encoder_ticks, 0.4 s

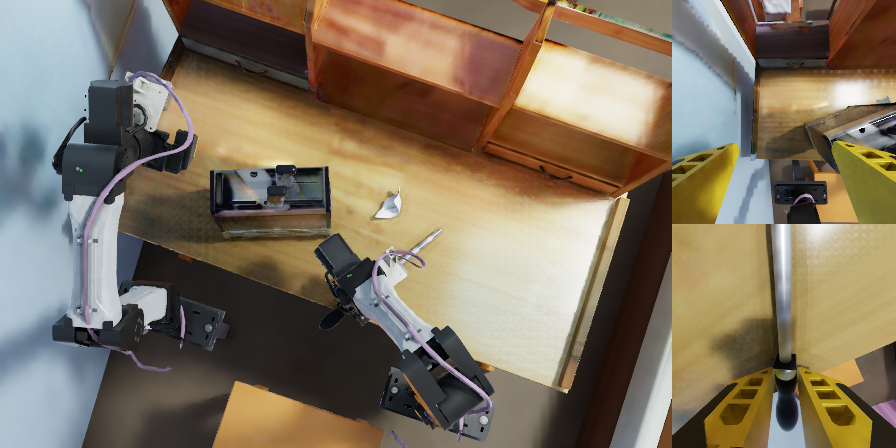R joints 55 95 50 -46 0 89, 145 -68 22, -1 -1 -100, -56 -83 2, 21. L joints 13 76 99 -84 6 12, 271 323 326, 49 1 -87, 0 -100 -1, 94. Camera 12 -63 1507, 17 5 -98, 31 -95 0
2673,3126,2614,1525,2047,3055,21,2200,2914,3171,1095,2113,2186,94

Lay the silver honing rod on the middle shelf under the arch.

2672,3045,2765,1303,2045,3054,0,2200,2914,3171,1095,2113,2186,94
